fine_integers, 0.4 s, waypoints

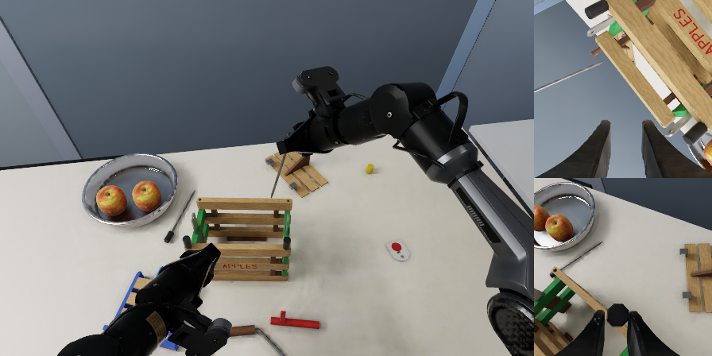R 448 -85 311, 50 50 -70, 52 -83 -22, 14. L 270 75 239, 74 -45 -50, -13 64 -76, 23. Camera 0 7 746, 65 -7 -76, -10 -99 0
44760,-8459,31133,-25086,-5960,-9146,1364,26994,7544,23909,-5866,21662,-9359,2262

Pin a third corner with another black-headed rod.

43981,-8658,31803,-25319,-7905,-9424,0,26993,7537,23923,-5863,21660,-9363,2310
